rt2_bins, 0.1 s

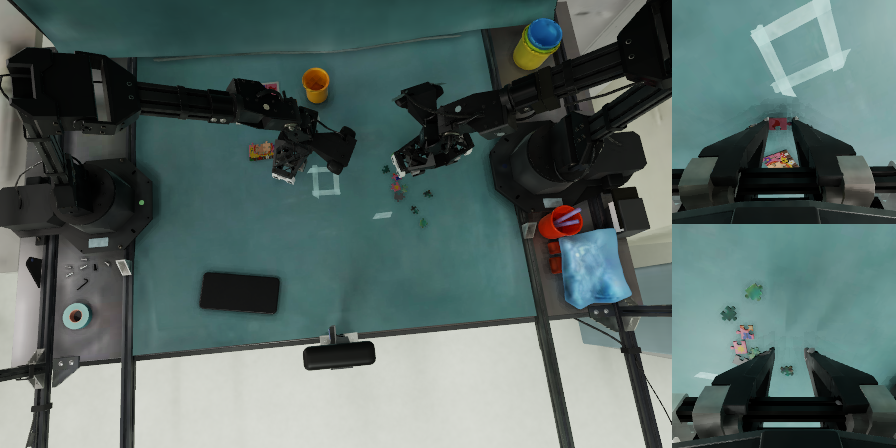R 12 -216 41, 0 0 -100, 24 -97 0, 29. L 66 49 23, 0 1 -100, -90 43 1, 23. Camera -271 -8 861, 21 -1 -98, -10 -100 -1

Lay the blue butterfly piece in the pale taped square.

0 128 128 128 128 128 128 141 134 134 128 128 128 142 182
